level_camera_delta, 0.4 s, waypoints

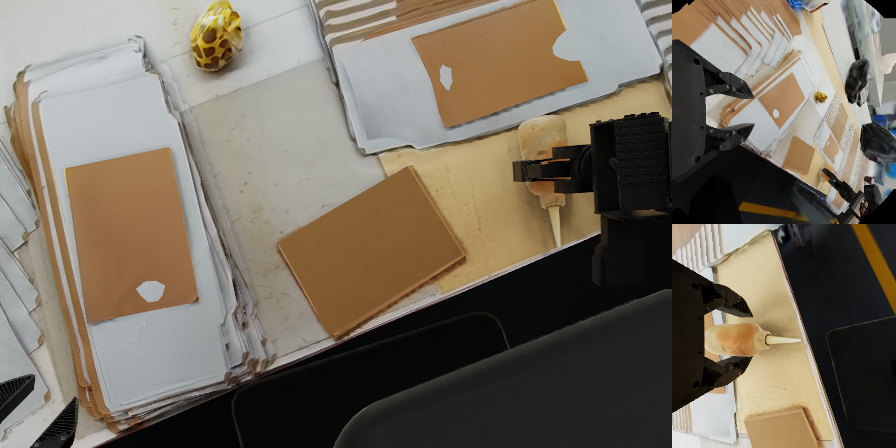R 280 835 226, -1 97 26, -100 1 -8, 72. L -305 714 -59, 32 70 64, 89 0 -45, 50. Camera 857, 0 98 18, 100 0 0

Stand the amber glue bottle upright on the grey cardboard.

R500500500500499500441 L500500500500500500499
